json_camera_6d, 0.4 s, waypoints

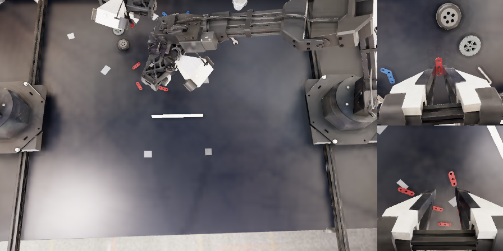R -62 -133 792, -5 29 96, -58 77 -26, 26. L -165 -311 842, -2 26 97, -96 -28 6, 8. Camera 785, 0 -25 -97
{"right": {"position": [-0.062, -0.133, 0.792], "rotation": [0.816, 0.563, -0.131, -0.576, 0.774, -0.264], "gripper": 0.026}, "left": {"position": [-0.165, -0.311, 0.842], "rotation": [-0.289, 0.923, -0.253, -0.957, -0.284, 0.059], "gripper": 0.008}}

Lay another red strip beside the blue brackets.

{"right": {"position": [-0.072, -0.117, 0.810], "rotation": [0.920, 0.379, -0.098, -0.391, 0.876, -0.283], "gripper": 0.027}, "left": {"position": [-0.135, -0.359, 0.855], "rotation": [-0.148, 0.958, -0.246, -0.989, -0.145, 0.031], "gripper": 0.001}}
